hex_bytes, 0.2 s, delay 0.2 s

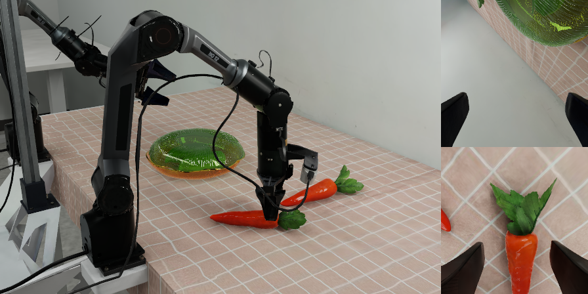R 105 496 963, 3 100 1, -18 2 -98, 66. L -142 368 1389, 94 34 -4, -25 77 59, 100. Camera 543, 0 36 93, 100 0 0

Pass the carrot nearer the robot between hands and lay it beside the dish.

8067FB8227F57F8802532800800800800800800030
